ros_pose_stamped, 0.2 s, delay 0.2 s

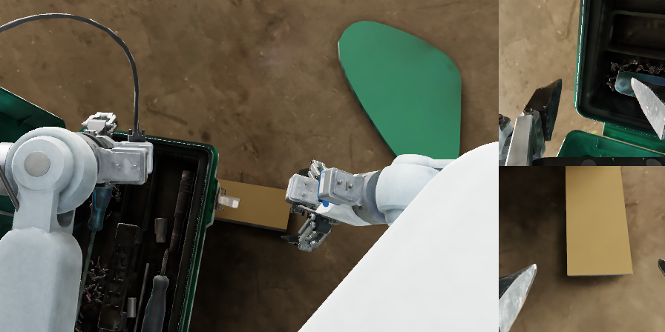R 216 -159 75, 44 28 -85, 54 -84 0, 101. L 462 -25 218, 23 -28 -93, -61 71 -36, 62. Camera 122 39 1188, 17 -18 -97, -73 -68 0
right_pose: {position: {x: 0.2160, y: -0.1587, z: 0.0753}, orientation: {x: -0.924, y: -0.270, z: -0.260, w: 0.075}}
right_gripper: {position: 0.1014}
left_pose: {position: {x: 0.4618, y: -0.0245, z: 0.2177}, orientation: {x: -0.339, y: 0.922, z: -0.174, w: 0.058}}
left_gripper: {position: 0.0615}

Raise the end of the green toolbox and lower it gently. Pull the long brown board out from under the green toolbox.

right_pose: {position: {x: 0.2164, y: -0.1584, z: 0.0756}, orientation: {x: -0.924, y: -0.269, z: -0.261, w: 0.076}}
left_pose: {position: {x: 0.4681, y: -0.0289, z: 0.2086}, orientation: {x: -0.279, y: 0.950, z: -0.134, w: 0.037}}
left_gripper: {position: 0.0604}
